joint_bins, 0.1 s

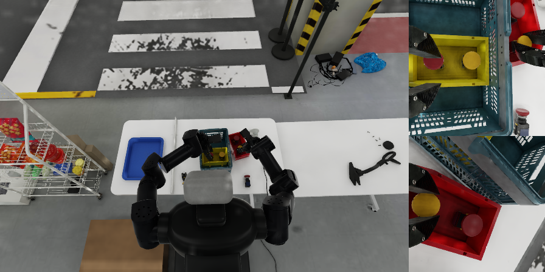R joints -39 -27 39 -63 -13 47 33, 576 -235 71, 37 30 -88, 63 -78 0, 33. L joints -60 13 -75 -69 1 46 -57, 505 -28 140, 2 -32 -95, -100 0 -2, 41. Camera -107 9 1489, 49 0 -87, -4 -100 -2

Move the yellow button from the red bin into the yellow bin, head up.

128 128 128 128 128 128 128 42 128 125 128 142 129 114 126 146
